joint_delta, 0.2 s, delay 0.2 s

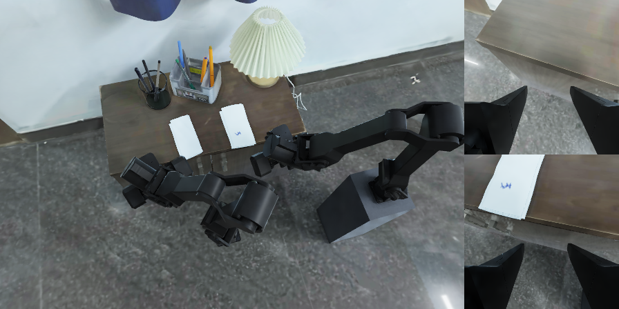R joints 66 95 37 -5 24 48, 199 41 -3, 55 22 -81, 24 -97 -10, 57. L joints 48 73 18 -2 17 25, 207 389 -4, 56 19 -81, 32 -95 -1, 57. Camera -165 266 900, 39 -11 -91, -26 -97 1

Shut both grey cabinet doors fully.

R520450522421509518529 L528427530388516525528
